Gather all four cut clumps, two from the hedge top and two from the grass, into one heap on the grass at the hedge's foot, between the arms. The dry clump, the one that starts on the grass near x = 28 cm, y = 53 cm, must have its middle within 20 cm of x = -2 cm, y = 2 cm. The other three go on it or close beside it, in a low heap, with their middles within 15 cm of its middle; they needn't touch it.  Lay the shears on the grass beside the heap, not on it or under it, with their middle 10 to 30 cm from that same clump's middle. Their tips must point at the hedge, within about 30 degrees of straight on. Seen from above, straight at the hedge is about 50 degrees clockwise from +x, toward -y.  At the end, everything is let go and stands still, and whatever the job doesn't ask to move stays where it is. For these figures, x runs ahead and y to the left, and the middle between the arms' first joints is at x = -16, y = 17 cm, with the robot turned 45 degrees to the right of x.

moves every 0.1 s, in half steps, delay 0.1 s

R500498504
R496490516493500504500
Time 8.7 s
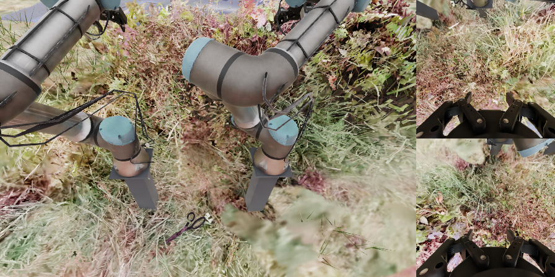C547 R585585486500587549400502496087 L402587480500588548400501498088

R492480537487502510500
R484468563480502514500
R474464594471504517500
R461466623464506517500
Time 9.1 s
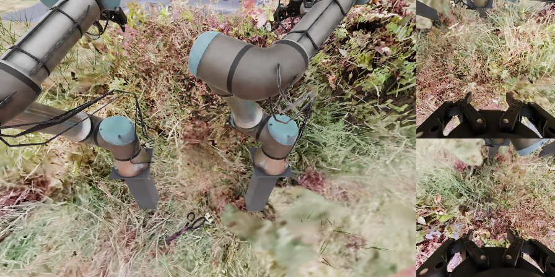C547 R584583490497589545400499496087 L402587480500588548400501498088

R442474653457506514500
R418490676452506510500
R392512694451508503500
R365534700451506499500
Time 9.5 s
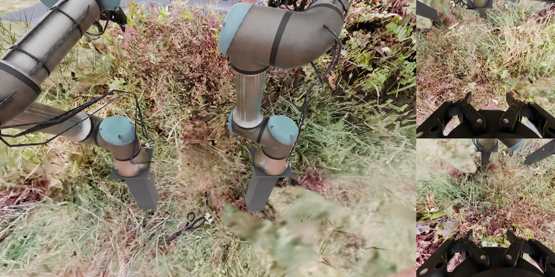C547 R578580506492595530400491499087 L402587480500588548400501498088

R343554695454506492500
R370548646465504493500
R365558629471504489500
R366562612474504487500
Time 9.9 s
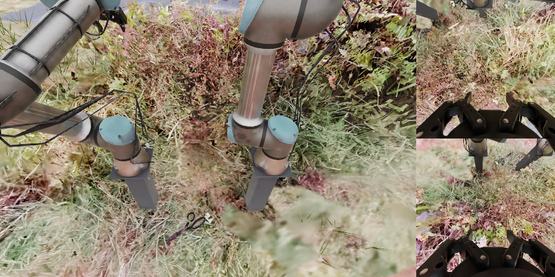C547 R562584529493599511400493503087 L402587480500588548400501498088

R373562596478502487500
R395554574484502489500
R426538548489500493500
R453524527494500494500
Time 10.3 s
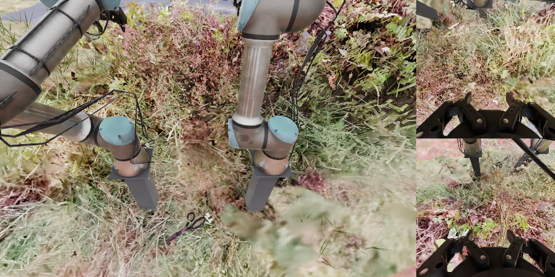C547 R548591541498600502400498505087 L402587480500588548400501498088

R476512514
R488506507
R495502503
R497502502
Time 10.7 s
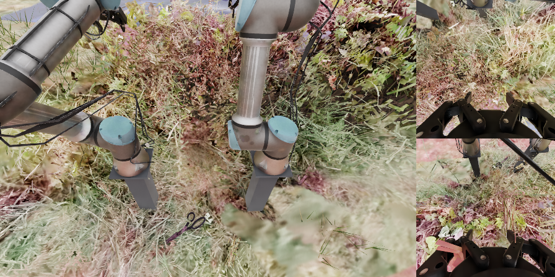C547 R544593543500600500400500505087 L402587480500588548400501498088

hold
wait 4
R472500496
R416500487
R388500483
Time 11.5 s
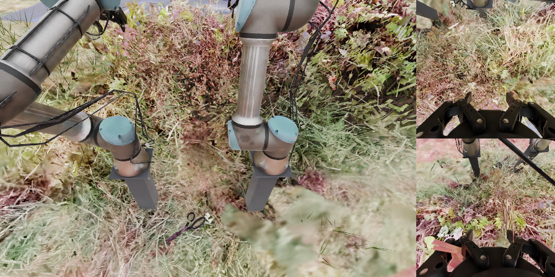C547 R542593543500600500400500505087 L402587480500588548400501498088

R400500485
R427500487
R458500492
R479500496
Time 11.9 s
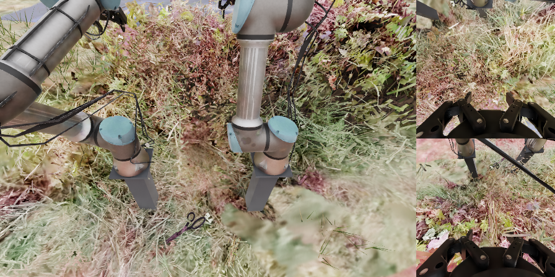C547 R531593541500600500400500505087 L402587480500588548400501498088

R492500498
hold
R507500500
R508500502
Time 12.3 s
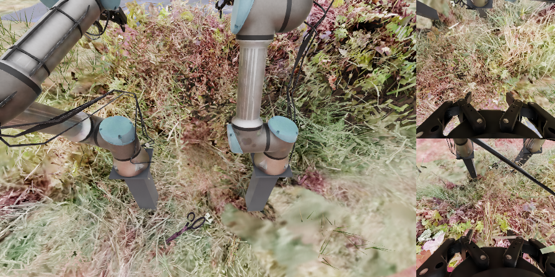C547 R528593541500600500400500505087 L402587480500588548400501498088

R508500502
R508500502
R505500501
hold
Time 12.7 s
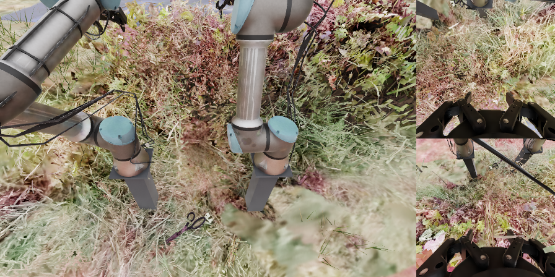C547 R529593541500600500400500505087 L402587480500588548400501498088

hold
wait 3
R496508498
R496516498
R495522499500498500490
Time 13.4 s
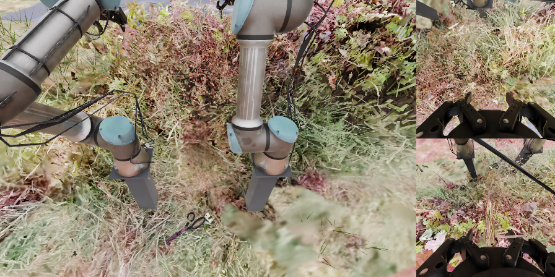C547 R529594541500600500400500505087 L402587480500588548400501498088

R496526498500498500490
R497528499500498500483
R497530499500498500483
R499526498500500500487
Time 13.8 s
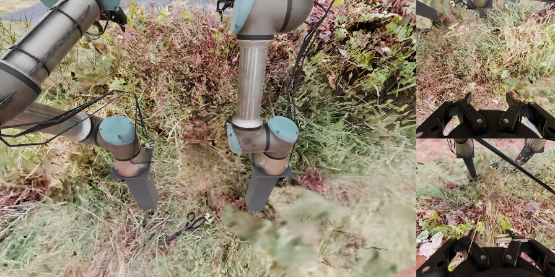C547 R529597541500600500400500504080 L402587480500588548400501498088

R499522498500500500493
R499518498
R500514500
R500512500
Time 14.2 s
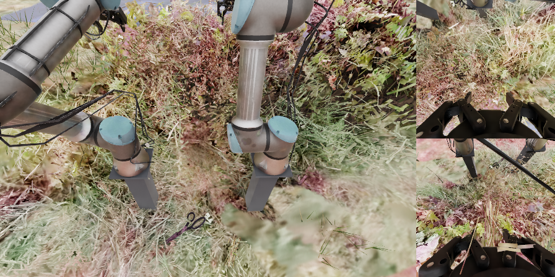C547 R529600541500600500400500504070 L402587480500588548400501498088

R500512500
R500510500500500500460
R500506500500500500460
R500504500500500500460
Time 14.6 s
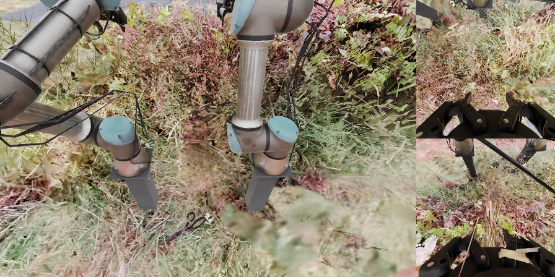C547 R529602541500600499400500504070 L402587480500588548400501498088

hold
R500500500501500502460
R500500500501500502460
R499500498500500500467
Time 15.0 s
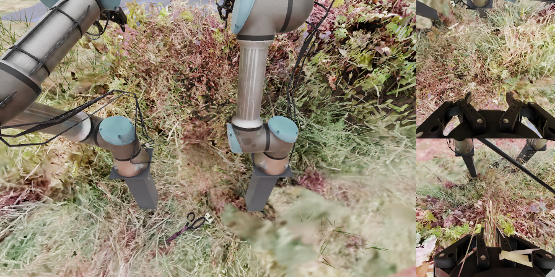C547 R529602541500600500400500504033 L402587480500588548400501498088

R500498500500500500467
R498476497500500500467
R498454492
R492426463
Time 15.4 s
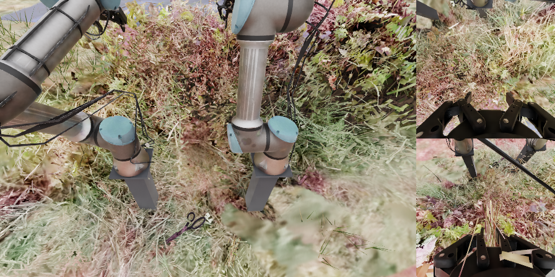C547 R529602541500600500400500504033 L402587480500588548400501498088

R486406434
R479396398
R475390371
R472390354500502500490
